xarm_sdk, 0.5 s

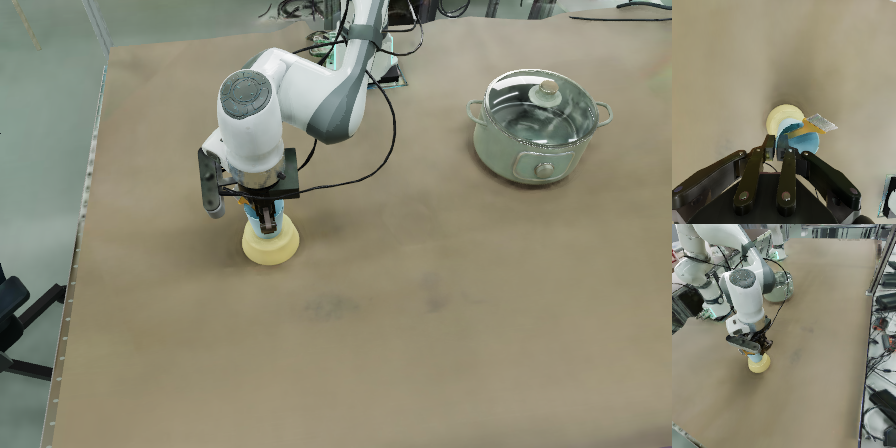R 539 -272 123, -13 -1 -99, -99 -7 13, 3. Camera 1159 -229 989, -57 8 -82, 14 99 0
arm.set_servo_cartesian([538.9, -272.0, 123.2, 172.5, -0.1, -85.7])
arm.set_gripper_position(34)

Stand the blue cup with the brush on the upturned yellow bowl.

arm.set_servo_cartesian([537.4, -271.2, 121.1, 172.9, -0.2, -85.8])
arm.set_gripper_position(6)
